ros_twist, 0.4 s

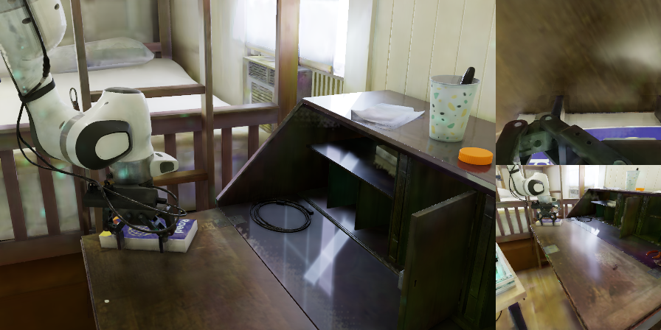R 446 166 2, 4 0 -100, -71 70 -3, 88. Camera 93 -718 543, 54 76 -35, 82 -58 0

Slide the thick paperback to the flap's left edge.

twist: {linear: {x: 0.063, y: 0.088, z: 0.005}, angular: {x: 0.00, y: 0.00, z: -0.34}}
gripper: {position: 0.088}
